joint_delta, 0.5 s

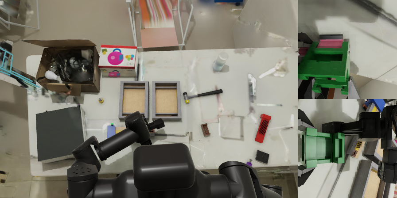R joints 15 -45 68 -125 -31 16 -51, 141 -38 60, 64 30 -71, 43 -91 0, 66. L joints -26 20 -66 -95 -12 86 -85, 174 30 34, -65 -30 -70, -64 -30 71, 15. Camera 36 23 1308, 33 0 -94, -3 -100 -1

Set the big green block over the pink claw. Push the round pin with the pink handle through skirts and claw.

R500500500500500500500459 L501498503501501496503514
